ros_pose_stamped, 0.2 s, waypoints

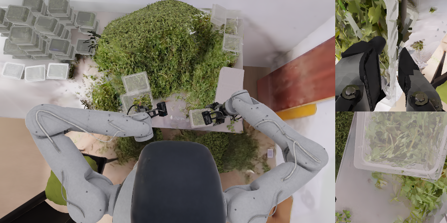R 368 -218 104, -14 39 -91, 93 36 0, 108. L 349 154 194, 40 13 -91, -86 -28 -42, 10. Camera 181 9 1135, 19 2 -98, 7 -100 -1
right_pose: {position: {x: 0.3684, y: -0.2177, z: 0.1042}, orientation: {x: -0.554, y: -0.805, z: -0.122, w: 0.173}}
right_gripper: {position: 0.1081}
left_pose: {position: {x: 0.3489, y: 0.1542, z: 0.1943}, orientation: {x: -0.789, y: 0.575, z: -0.128, w: 0.176}}
left_gripper: {position: 0.0098}

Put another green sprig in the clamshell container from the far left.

right_pose: {position: {x: 0.3726, y: -0.2485, z: 0.1062}, orientation: {x: -0.537, y: -0.819, z: -0.114, w: 0.167}}
right_gripper: {position: 0.0999}
left_pose: {position: {x: 0.3451, y: 0.1182, z: 0.1919}, orientation: {x: -0.788, y: 0.575, z: -0.130, w: 0.177}}
left_gripper: {position: 0.0051}
